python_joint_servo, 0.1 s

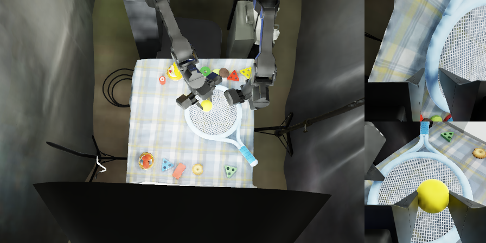R joints 28 142 128 -34 -10 -11, 554 73 94, 51 47 -72, 68 -74 0, 33. L joints 1 136 117 -58 17 -29, 514 205 37, 22 -29 -93, 42 -83 36, 18. Camera 935 6 1393, -23 -2 -97, -7 100 0
right.servo_j([0.486, 2.475, 2.241, -0.587, -0.179, -0.193])
right.gripper.move(0.033)
left.servo_j([0.014, 2.373, 2.050, -1.017, 0.296, -0.501])
left.gripper.move(0.018)

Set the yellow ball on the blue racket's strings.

right.servo_j([0.484, 2.474, 2.234, -0.582, -0.180, -0.191])
right.gripper.move(0.022)
left.gripper.move(0.000)
